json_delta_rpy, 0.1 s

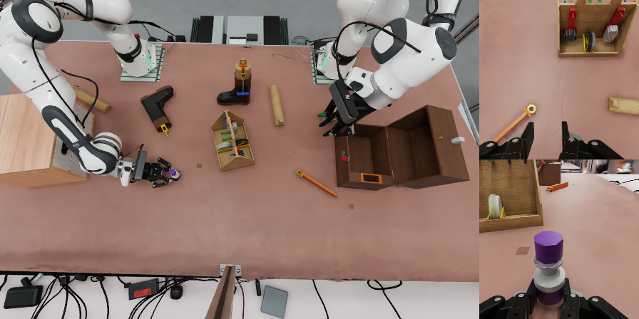R 604 -259 17, 4 91 -42, 100 -4 0, 34. L 498 321 285, 9 -36 -93, -97 -24 0, 36. Camera 836 32 936, -32 -1 -95, -2 100 0

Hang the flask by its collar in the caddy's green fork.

{"right": {"position": {"x": -0.4, "y": 1.0, "z": 11.1}, "grip": 0.01}}
